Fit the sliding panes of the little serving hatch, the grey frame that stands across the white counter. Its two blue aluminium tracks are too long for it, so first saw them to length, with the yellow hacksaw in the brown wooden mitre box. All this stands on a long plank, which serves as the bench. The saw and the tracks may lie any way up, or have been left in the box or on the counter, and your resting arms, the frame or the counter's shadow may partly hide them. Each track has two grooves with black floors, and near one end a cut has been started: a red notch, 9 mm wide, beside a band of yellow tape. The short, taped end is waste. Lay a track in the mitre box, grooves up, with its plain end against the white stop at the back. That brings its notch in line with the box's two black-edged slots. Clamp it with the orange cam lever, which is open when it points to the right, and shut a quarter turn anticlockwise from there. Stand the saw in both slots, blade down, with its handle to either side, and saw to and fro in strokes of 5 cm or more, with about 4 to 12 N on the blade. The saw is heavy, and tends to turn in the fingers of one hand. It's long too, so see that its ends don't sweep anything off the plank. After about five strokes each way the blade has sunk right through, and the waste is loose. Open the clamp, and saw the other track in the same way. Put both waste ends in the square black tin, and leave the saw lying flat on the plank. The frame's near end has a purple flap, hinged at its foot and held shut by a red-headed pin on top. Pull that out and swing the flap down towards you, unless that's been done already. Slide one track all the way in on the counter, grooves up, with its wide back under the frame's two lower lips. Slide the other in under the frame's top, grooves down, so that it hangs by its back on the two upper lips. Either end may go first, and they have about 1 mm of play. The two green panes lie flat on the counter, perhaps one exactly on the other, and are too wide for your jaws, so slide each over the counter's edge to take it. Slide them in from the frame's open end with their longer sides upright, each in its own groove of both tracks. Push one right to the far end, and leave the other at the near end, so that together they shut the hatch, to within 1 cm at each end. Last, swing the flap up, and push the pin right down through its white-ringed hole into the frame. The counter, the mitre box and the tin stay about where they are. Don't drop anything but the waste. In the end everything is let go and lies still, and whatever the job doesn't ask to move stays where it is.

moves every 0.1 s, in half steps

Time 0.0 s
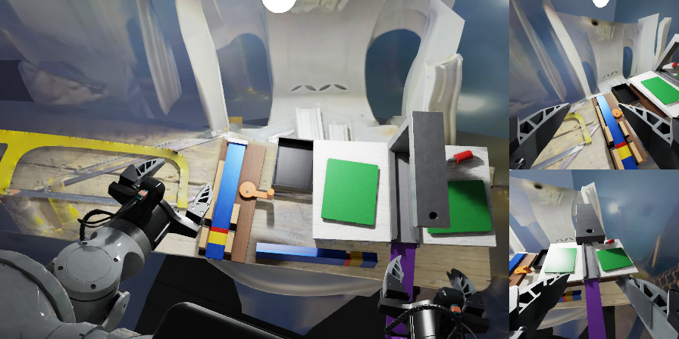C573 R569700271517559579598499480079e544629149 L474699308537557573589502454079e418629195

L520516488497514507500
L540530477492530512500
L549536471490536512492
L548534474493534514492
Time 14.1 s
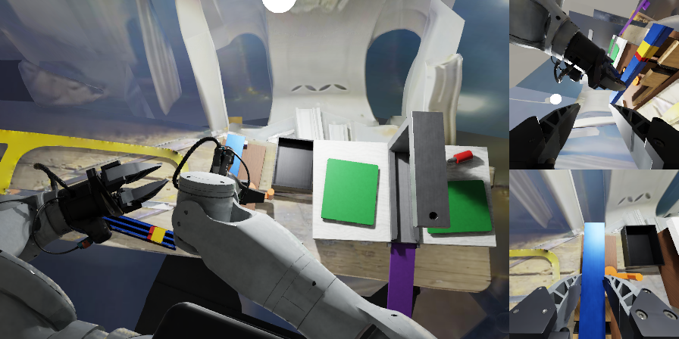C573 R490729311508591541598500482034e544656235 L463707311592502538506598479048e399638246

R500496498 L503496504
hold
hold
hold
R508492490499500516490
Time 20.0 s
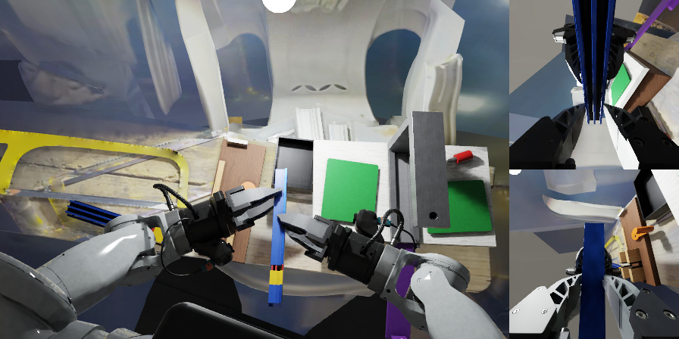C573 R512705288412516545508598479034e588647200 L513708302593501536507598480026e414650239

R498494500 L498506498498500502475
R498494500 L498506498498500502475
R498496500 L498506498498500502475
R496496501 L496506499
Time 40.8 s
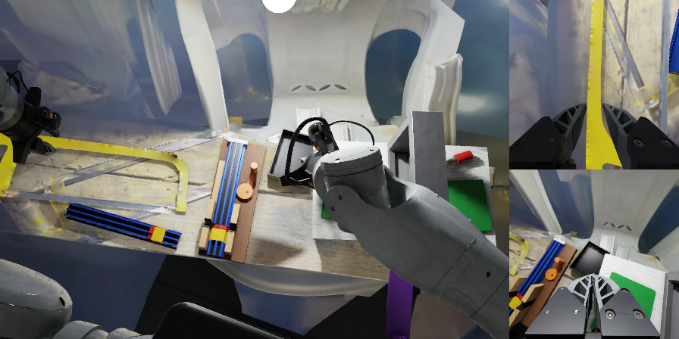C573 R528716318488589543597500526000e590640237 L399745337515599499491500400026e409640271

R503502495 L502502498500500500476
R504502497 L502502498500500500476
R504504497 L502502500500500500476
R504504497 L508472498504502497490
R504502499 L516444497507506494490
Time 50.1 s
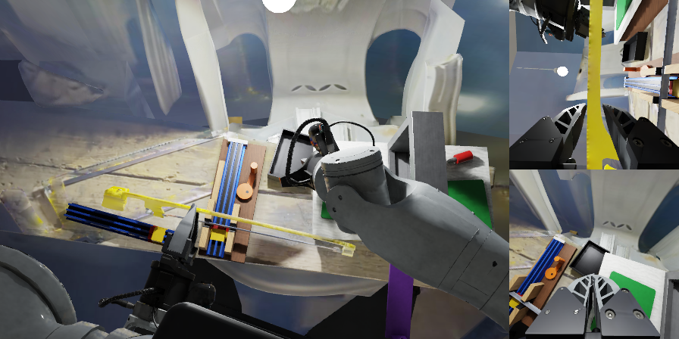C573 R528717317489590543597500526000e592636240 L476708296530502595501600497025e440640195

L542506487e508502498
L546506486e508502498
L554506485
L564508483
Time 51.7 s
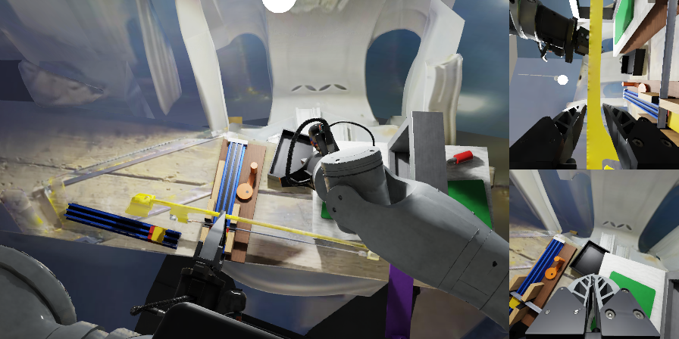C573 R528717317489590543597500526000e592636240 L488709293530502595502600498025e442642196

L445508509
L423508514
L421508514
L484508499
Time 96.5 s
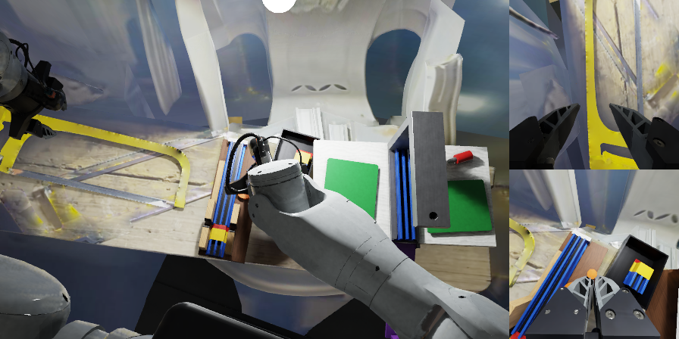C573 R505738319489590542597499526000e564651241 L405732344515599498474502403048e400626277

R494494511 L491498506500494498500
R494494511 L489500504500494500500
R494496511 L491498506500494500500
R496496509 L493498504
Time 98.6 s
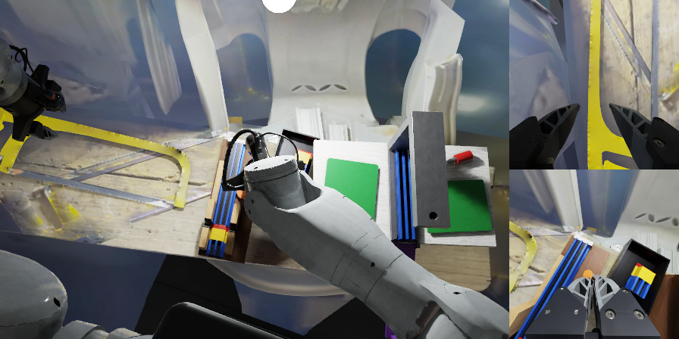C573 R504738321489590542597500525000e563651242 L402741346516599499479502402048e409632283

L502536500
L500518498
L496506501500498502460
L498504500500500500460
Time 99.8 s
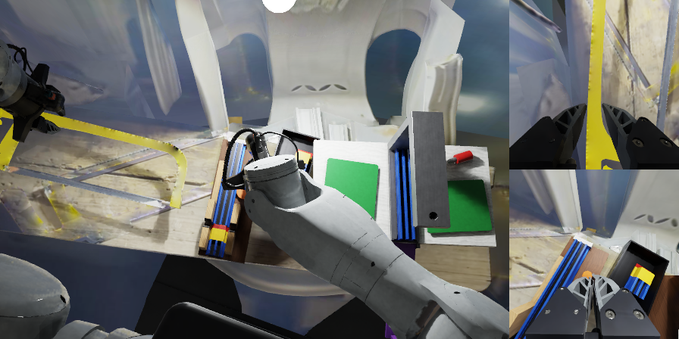C573 R504737321489590543597499525000e563651242 L405735344517598501478505403025e401628277

L532450469511514496490
L533448461513516495490
L520468469506512499490
L518468470508510498490
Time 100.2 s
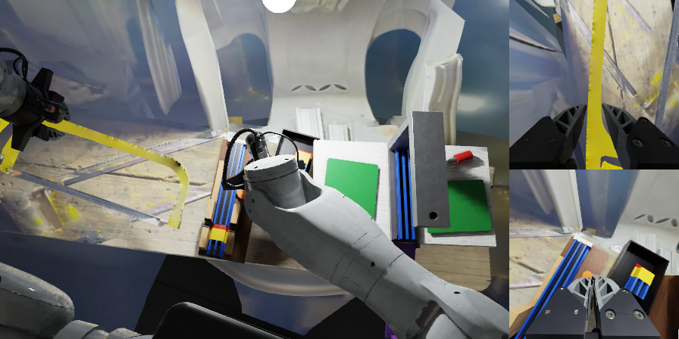C573 R504737321489590543597499525000e563651242 L411726339521597508471514405025e391616270

L526454470513510493490
L528446459513512493490
L518470470507508496490
L517472464508508498490
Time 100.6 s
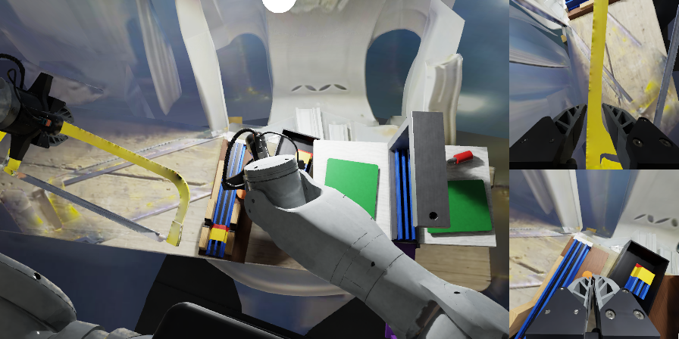C573 R504737321489590543597499525000e563651242 L417717334527595516467525409025e387597270

L525456464517506492490
L527450452517512494490
L513478452506508499490
L517478456507504496490
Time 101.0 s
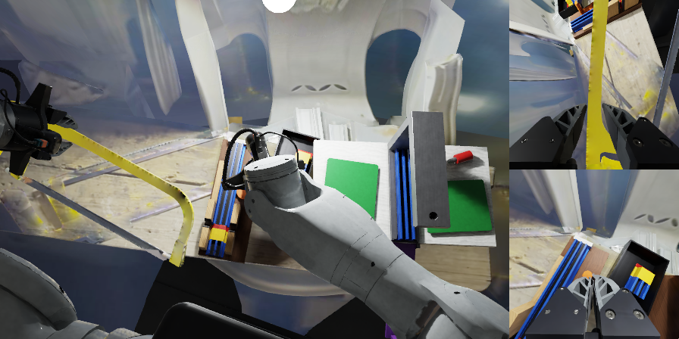C573 R504737321489590543597499525000e563651242 L422709328532591525465537414025e390578278

L529460463520502490490
L530456459518504490490
L529462453518502490490e518460509
L536458458526500488490e513472505
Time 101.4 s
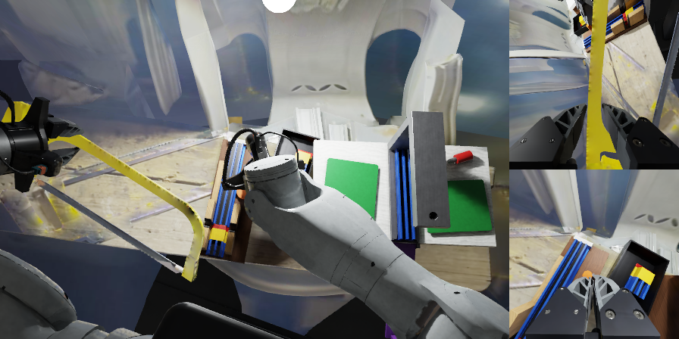C573 R504737321489590543597499525000e563651242 L429700322540582541468554422025e393569279

L528472459517500492490
L532476457518498490490
L542466465530498488490
L532482467516498490490
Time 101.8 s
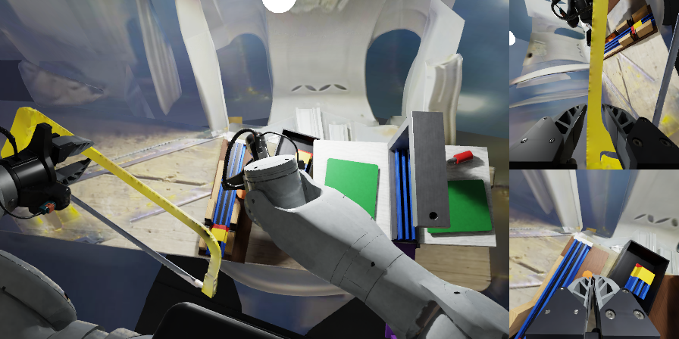C573 R504737321489590543597499525000e563651242 L436694314545571554473568432025e393570278

R514472497 L527492472513498493490
R526446497 L530486479521498494490
R533434503 L538486468518496490490
R547446502 L537490470520494490490
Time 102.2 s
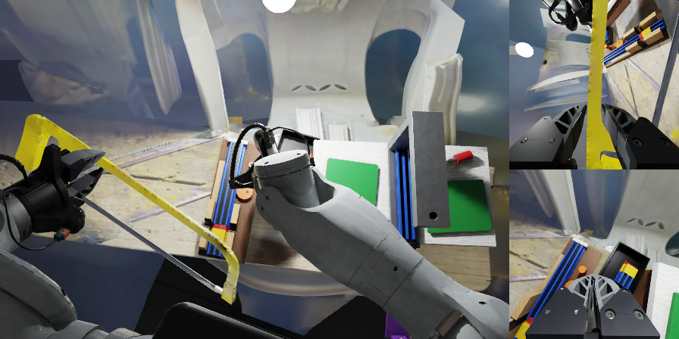C573 R508728319489590542597500526000e569650239 L442691310547560565478579443025e390576276

R561456498 L539494473521496492490
R571460498 L539494473521496492490
R545472501e545478499 L523494483513496493490
R546472503e547474501 L525500483513496493490
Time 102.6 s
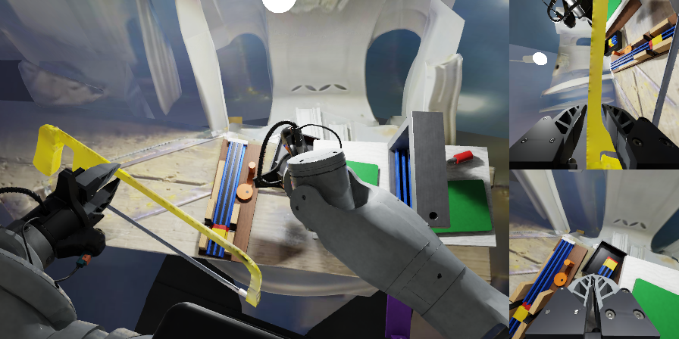C573 R518722318489590542597501525000e579647236 L449690306548549573484587453025e387587272

R557466498 L533498483522496496490
R571462496 L542500477521494492490
R545474499 L524500487511496496490
R519488504 L536504484519496494490
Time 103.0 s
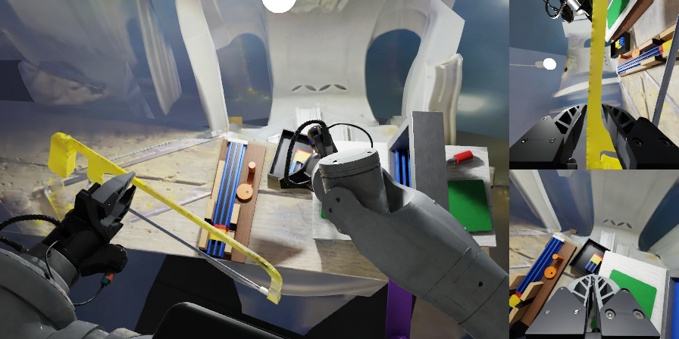C573 R528717316489590542597500525000e587643234 L455691303547537580489593464025e385600266

R501494506e513482516 L555506479533494491490
R503494505e514480518 L541506481519494492490
R509494506 L532508487518494496490
R507498505 L542506487524494495490
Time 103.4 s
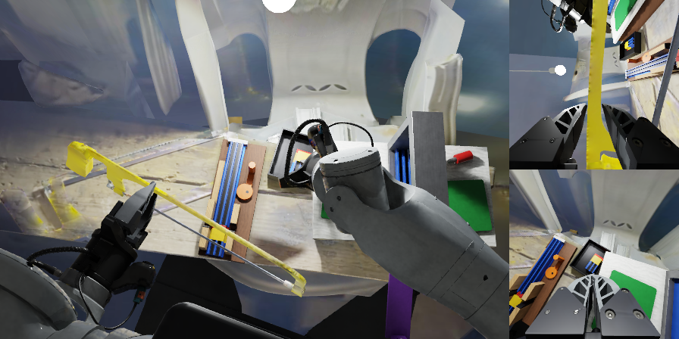C573 R528717317489590542597500526000e589641236 L464693300544521587494598479025e387617256

R503498504 L547510482521494494490
R503496504 L534508489520494496490e526560450
R503498504e509484513 L527506492516496497490e525546454
R503498504e511482514 L519504494512496498490
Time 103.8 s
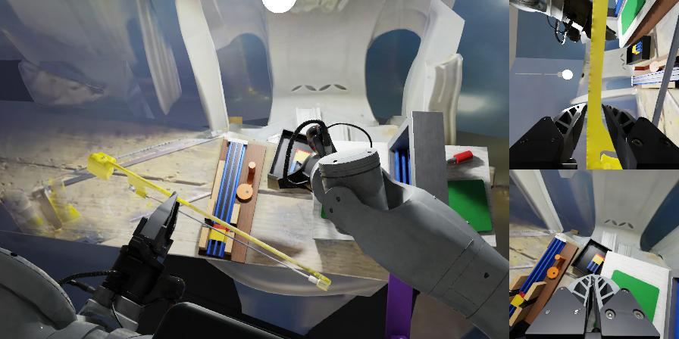C573 R527717316488590542597501525000e589640237 L471695297541510591498599490025e393630246

R507496507 L516504497510496500490
R507496505 L516500497510498498490
R507498503 L514496499510500498490
R505498503 L512496498508500498490e511514473
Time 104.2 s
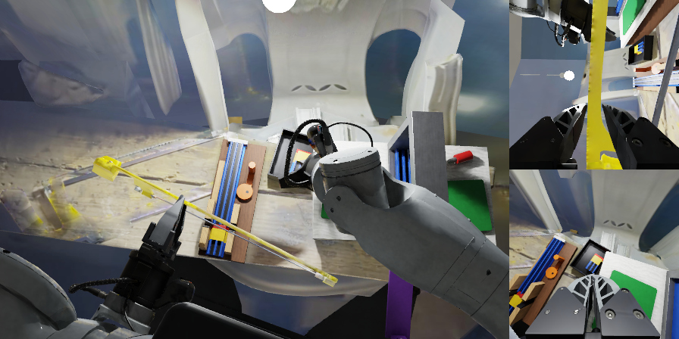C573 R528717317489590542597500526000e590639238 L474696296540505592498600495025e396634243

R505498503 L512496498508498498490e512514469
R503498504e506488509 L507500496506496499490
R503498504e508488511 L510498498506500499490
R507496507 L506494499
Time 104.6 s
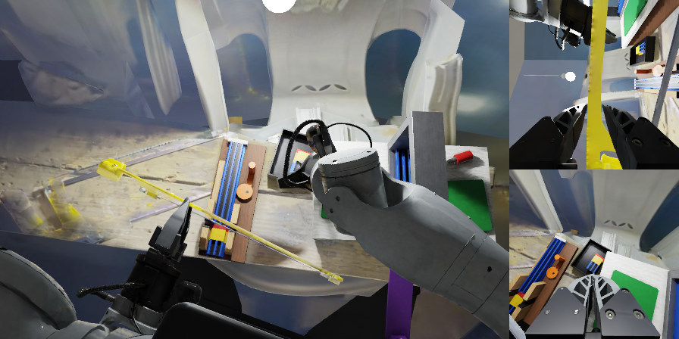C573 R527717317489590542597500526000e590638239 L475697296539503592499600498025e398637239

R507496505 L502492500
R505498503 L502492500
R505498503 L504494499
R505498503 L504494499e502500491
R505498503 L502496500
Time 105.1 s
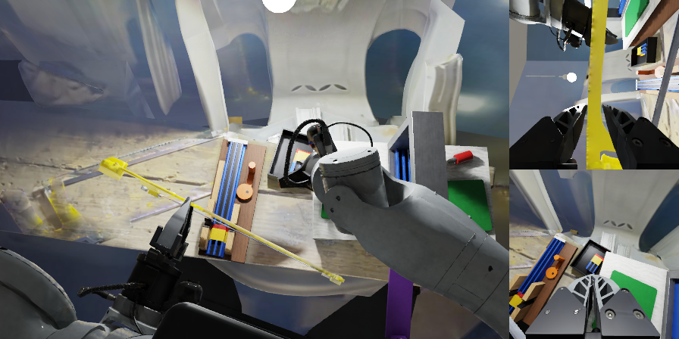C573 R528717317489590542597500526000e591638239 L476697296539501592499600499025e398637239

R505498503
R503498504
hold
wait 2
L496498501500494500490
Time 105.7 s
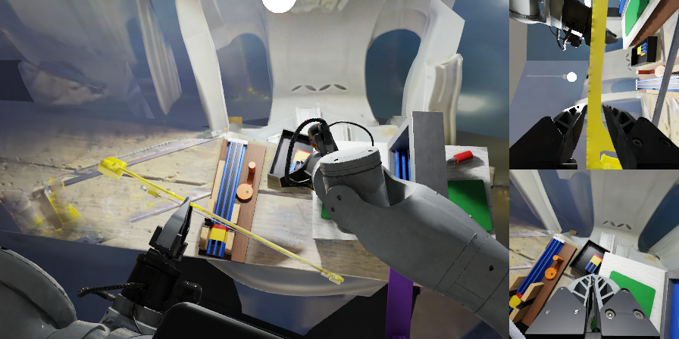C573 R528717317489590542597500525000e591638239 L476697296538501592499600499025e398637238

L492500502498490500490
L492502502496488499490
L490502502496490499490
L490502502496490499490e506500470
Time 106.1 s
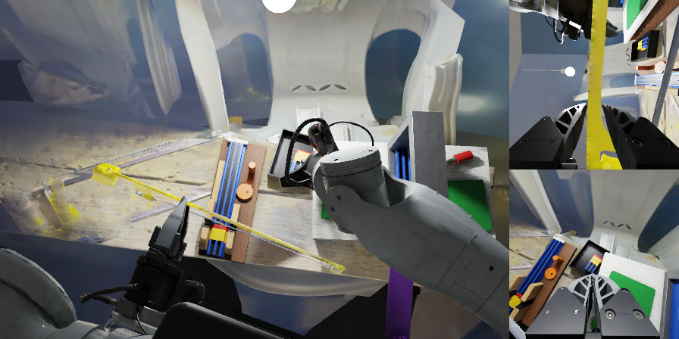C573 R528717317489590543597500525000e591637239 L474697296532503595500600496025e400637235

L490502502496488501490e509502465
L486504503496486499490
L486504503496488499490
L492506502498492500490
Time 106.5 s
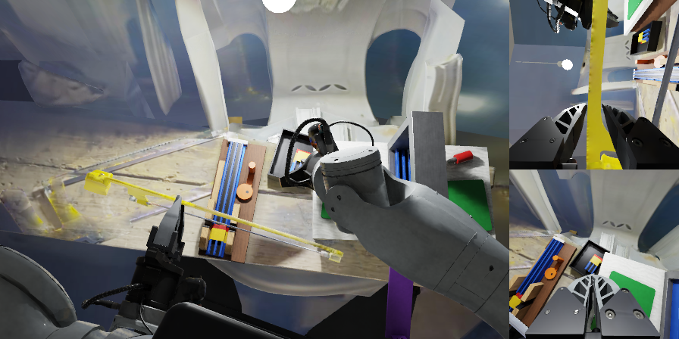C573 R528717317489590543597500525000e591637239 L472698296524506597500600494025e401638230

L496510501498494500490e512504477
L496512501e512504477
L494512501
L496508501
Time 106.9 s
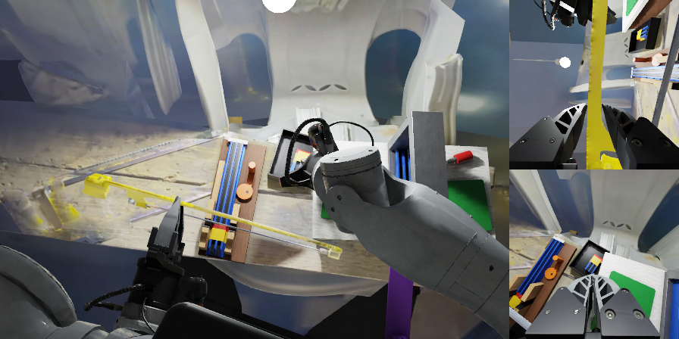C573 R528717317489590543597500525000e591637239 L471700296522507597500600493025e403639227

hold
hold
hold
L500504502
L500508500
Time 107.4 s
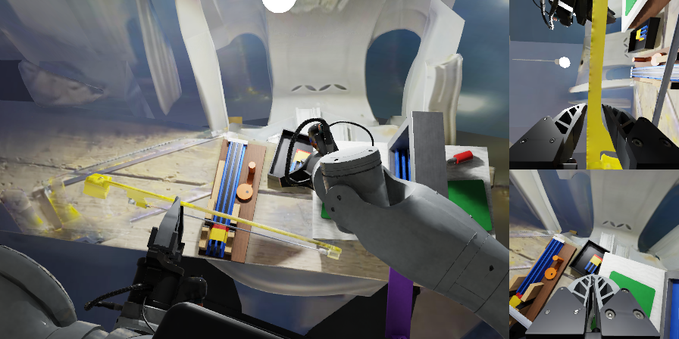C573 R528717317489590543597500525000e591637239 L471700297522507597500600493025e403639227

L500510500502498500490
L498508500
L498512502
L498512502
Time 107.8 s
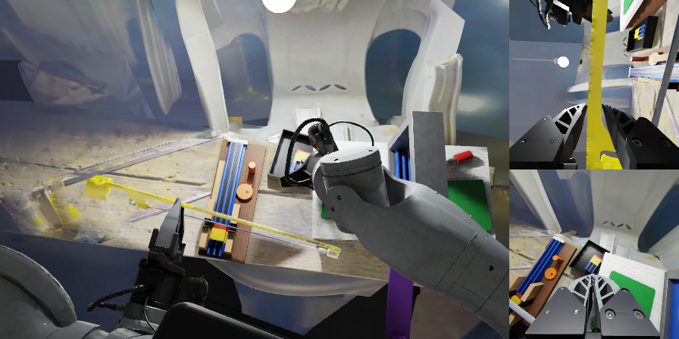C573 R528717317489590543597500525000e591637239 L471703297521506598501600494025e405640226

L500512500e509504486
L500512500e509504484
L496514499
L498514498
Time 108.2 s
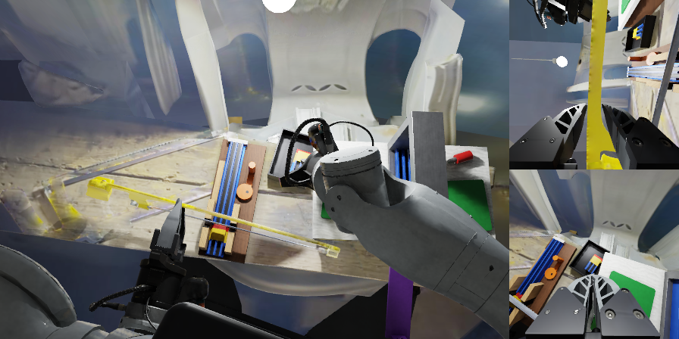C573 R528717317489590543597500525000e591637239 L471705297521505598501600494025e407641224

L500510500
L500508500
L500506498
L500504498
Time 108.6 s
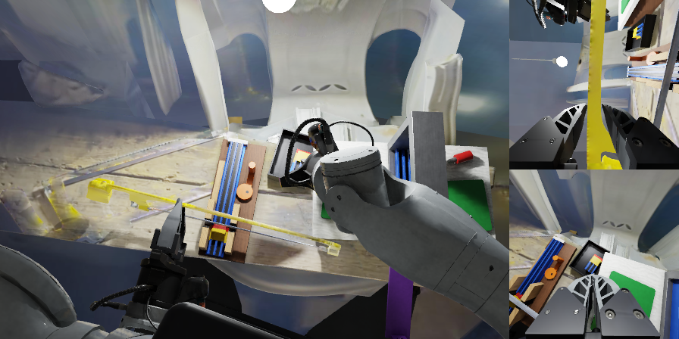C573 R528717317489590543597500525000e591637239 L471705297521505598501600494025e408642224

L500504498
L499504496
L499504496
L500504498
L500504498
L499504496
L499502496
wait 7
L500512498
L500522498504500501490
L531518492
L561506487
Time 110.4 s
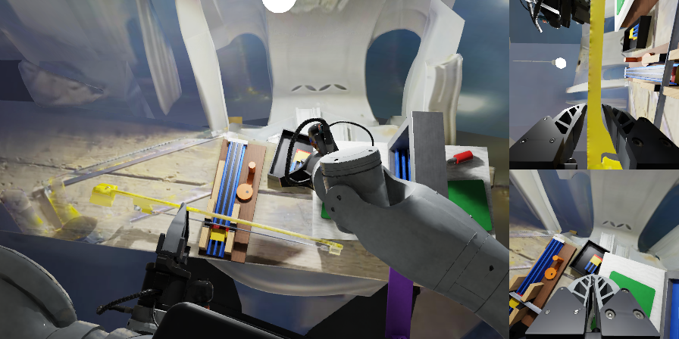C573 R528717317489590543597500525000e591637239 L474708296521504598500600496025e411645223

L545504491
L543504491
L558504486
L547506488e533512481
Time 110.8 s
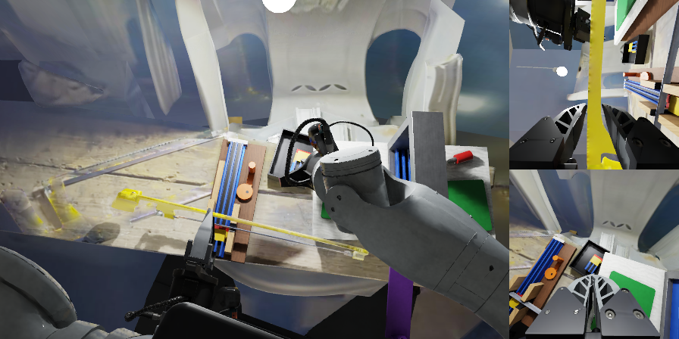C573 R528717317489590543597500525000e591637239 L485708293521503598500600497024e417648222

L488506502e495492487
L436506515
L449506512
L451506512
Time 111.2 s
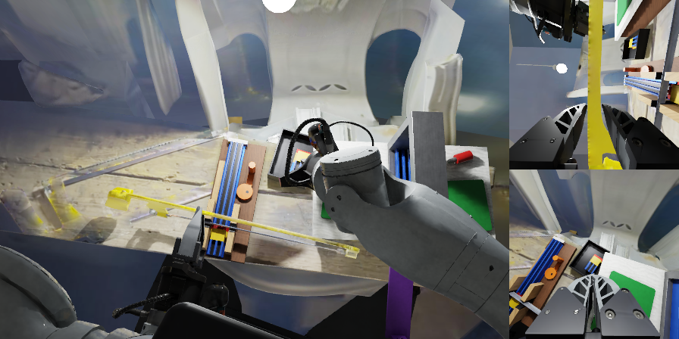C573 R528717317489590543597500525000e591637239 L478708295522503598501600496024e414646221

L438506517
L450504514
L510504500
L554504487
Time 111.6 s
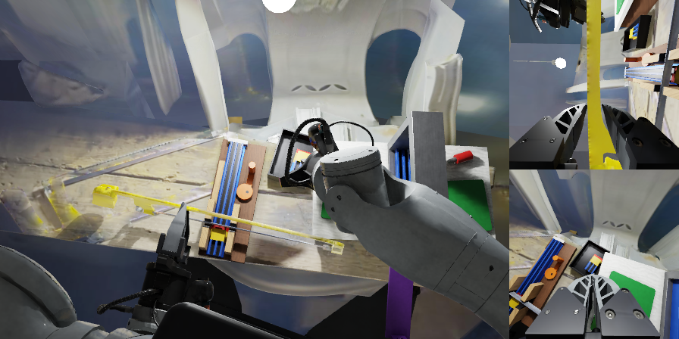C573 R528717317489590543597500525000e591637239 L474708296520503598500600497024e412645222

L545504489
L546506486
L560506486
L546508486e531512483
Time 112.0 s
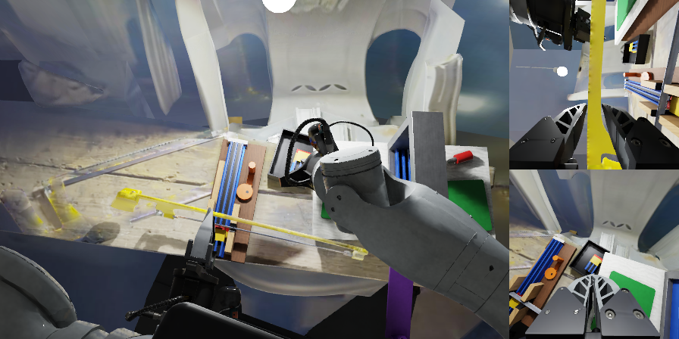C573 R528717317489590543597500525000e591637239 L485708294521503598500600497024e418648220

L486510501e496492489
L437510513
L449510510
L448510513
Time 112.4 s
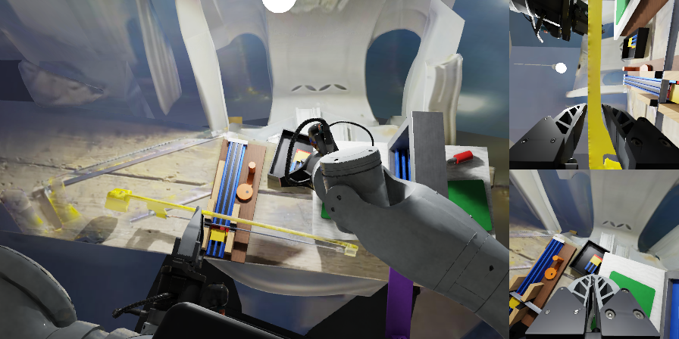C573 R528717317489590543597500525000e591637239 L478709295521503598501600496024e415646219

L440504514
L451504512
L512502498
L555502489
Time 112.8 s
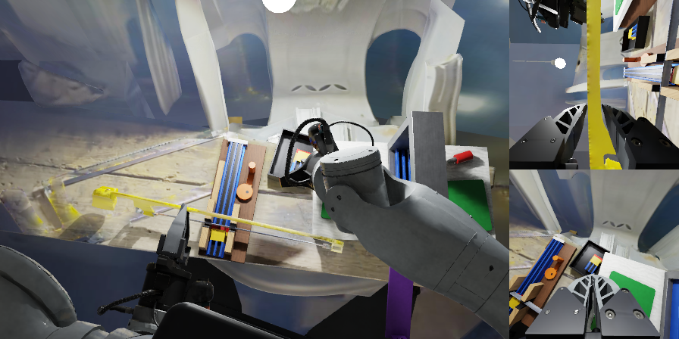C573 R528717317489590543597500525000e591637239 L474709296521503598500600497024e413645220

L545504491
L545504491
L558506486
L547506488
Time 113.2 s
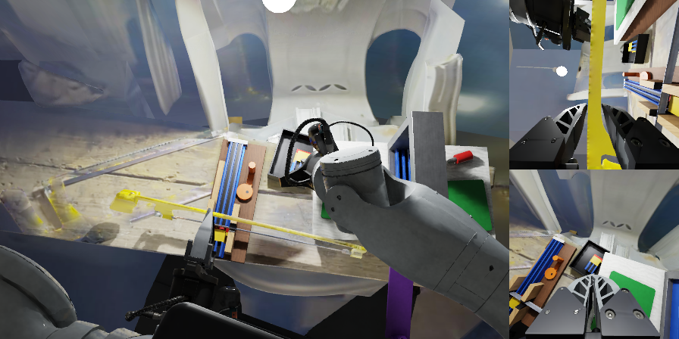C573 R528717317489590543597500525000e591637239 L484709294520503598500600497023e419648219

L488508500
L443508512
L453504510
L453504512
